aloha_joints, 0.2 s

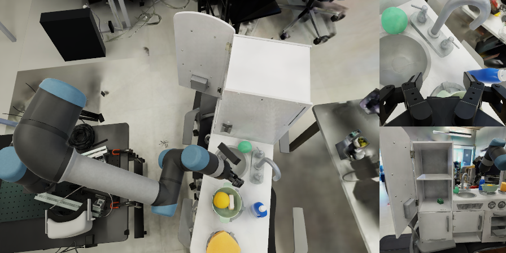R joints -197 -50 86 -162 -84 -50, 824 -76 209, 58 -6 -81, 46 -80 38, 66. Camera 633 -270 1133, 3 41 -91, 100 -7 0
[-3.430, -0.872, 1.509, -2.823, -1.460, -0.871, 0.77]

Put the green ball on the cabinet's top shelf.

[-3.377, -0.723, 1.303, -2.652, -1.216, -0.758, 0.78]
